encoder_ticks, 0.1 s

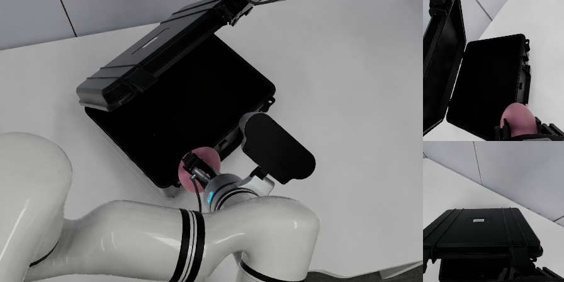R joints 86 97 -89 -26 47 83 -12, 531 -84 299, 26 17 -95, 55 -83 0, 22. L joints -86 -119 158 80 -34 -88 -64, 359 -2 158, 59 9 -80, -57 -66 -49, 42. Camera 106 38 824, 41 -8 -91, -19 -98 0
3029,3157,1035,1757,2588,2998,1913,22,1074,694,3847,2955,1659,1049,1321,42

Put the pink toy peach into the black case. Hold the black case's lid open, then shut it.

3030,3157,1035,1757,2588,2998,1913,11,1084,715,3853,2958,1660,1067,1332,30
